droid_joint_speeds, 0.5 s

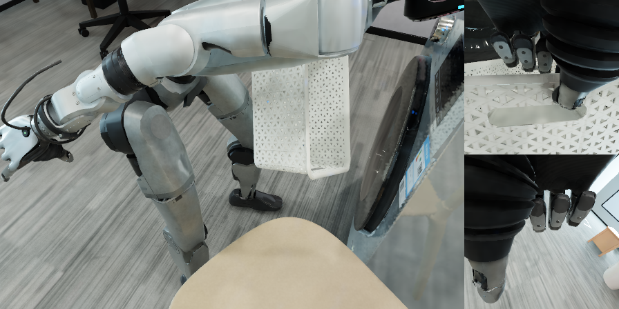R joints 8 -4 -13 69 12 -4 -4, -451 -256 641, -17 40 -90, 77 62 13, 86, tips -17 -67 134, -18 -176 117, 3 -97 80, 17 -99 74, 32 -101 70. L joints 107 54 86 -4 62 -73 67, -47 270 726, -83 -18 -53, 47 -73 -49, 3, tips -4 96 129, -6 111 124, 4 95 83, 18 96 79, 32 99 76. Camera -8 -532 1094, -20 64 -74, 95 30 0

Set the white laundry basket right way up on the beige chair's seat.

[0.00, 0.00, 0.00, 0.00, 0.00, 0.00, 0.00, 0.00, 0.000, 0.000, 0.000, 0.000, 0.000, 0.000, 0.000, 0.000, 0.000, 0.000, 0.000, 0.000, 0.000, 0.000, 0.000, 0.23, 0.17, 0.50, -0.06, 0.28, 0.05, 0.25, 1.00, 0.000, 0.000, 0.000, 0.000, 0.000, 0.000, 0.000, 0.000, 0.000, 0.000, 0.000, 0.000, 0.000, 0.000, 0.000]
